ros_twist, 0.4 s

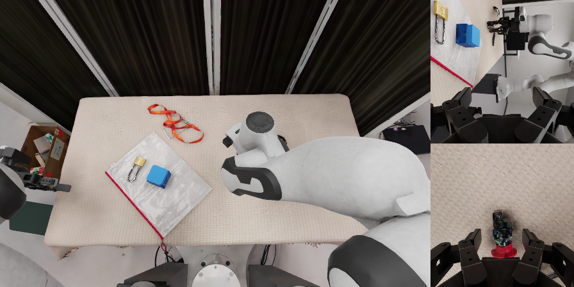R 465 -77 39, -1 1 -100, 66 -75 -2, 58. L 334 475 200, -8 -98 -20, -3 -20 98, 85. Camera 196 19 867, 39 1 -92, 2 -100 -1

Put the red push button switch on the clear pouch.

right_twist: {linear: {x: 0.000, y: -0.001, z: -0.019}, angular: {x: 0.00, y: 0.00, z: 0.00}}
right_gripper: {position: 0.058}
left_twist: {linear: {x: 0.000, y: 0.000, z: 0.000}, angular: {x: 0.00, y: 0.00, z: 0.00}}
left_gripper: {position: 0.085}
